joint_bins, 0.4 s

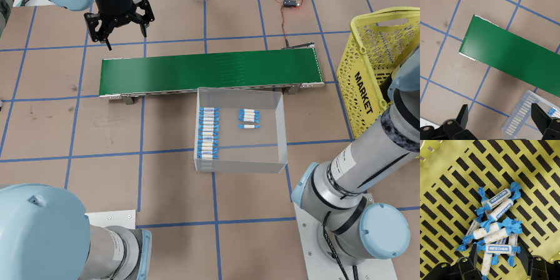R joints 47 -78 127 -139 -90 90, 415 -570 22, 0 1 -100, -74 68 0, 61. L joints -96 -90 -89 -91 93 -32, 477 199 342, -1 5 -100, 43 -90 -5, 89. Camera -38 20 897, 39 -2 -92, -6 -100 -1

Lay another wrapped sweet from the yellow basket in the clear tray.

128 120 124 140 128 128 61 128 128 128 128 128 128 255
